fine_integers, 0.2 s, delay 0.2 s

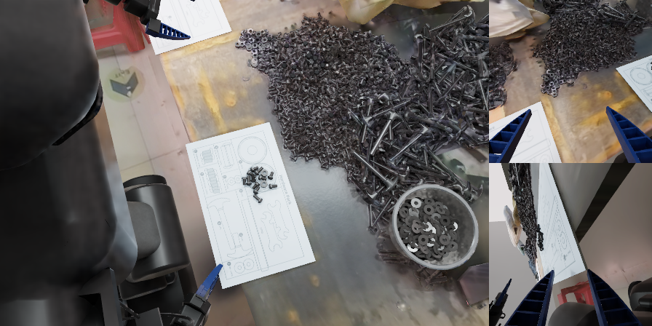R 127 -157 9, 67 62 -41, -29 -29 -91, 46. L 247 412 181, 75 -31 -58, -39 -92 -1, 102. Camera 179 -212 947, 10 29 -95, 95 -32 0
12722,-15702,876,-18716,7948,-5343,4556,24658,41203,18090,25917,-5303,13361,10220

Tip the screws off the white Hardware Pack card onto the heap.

15868,-15041,213,-18739,7957,-5301,4438,24657,41203,18090,25917,-5303,13361,10220
